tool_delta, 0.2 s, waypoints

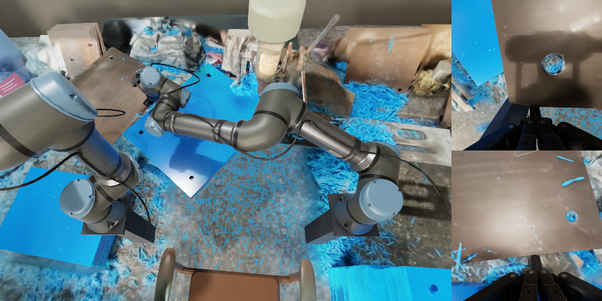R -357 979 770, -23 89 39, 63 -17 75, 1. L -578 997 464, 5 95 -29, 61 20 77, 1. Camera 1005, -2 89 45, 100 2 0

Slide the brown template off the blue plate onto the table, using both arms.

R499496503500499501499 L504496500501501500499
